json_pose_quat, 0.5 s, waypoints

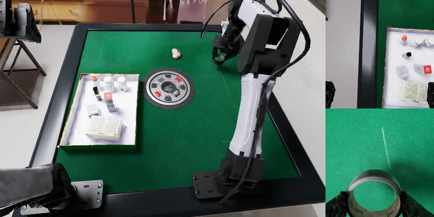R 516 -340 63, 19 -4 -98, -23 -97 -1, 56. L 278 277 321, 50 2 -86, 1 -100 -2, 94. Camera -69 3 557, 54 -10 -84, -9 -99 7
{"right": {"position": [0.516, -0.340, 0.063], "rotation": [0.007, 0.989, -0.113, 0.096], "gripper": 0.056}, "left": {"position": [0.278, 0.277, 0.321], "rotation": [0.009, -0.966, -0.002, -0.260], "gripper": 0.094}}

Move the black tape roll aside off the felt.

{"right": {"position": [0.517, -0.334, 0.022], "rotation": [0.008, 0.990, -0.117, 0.082], "gripper": 0.049}, "left": {"position": [0.277, 0.277, 0.321]}}
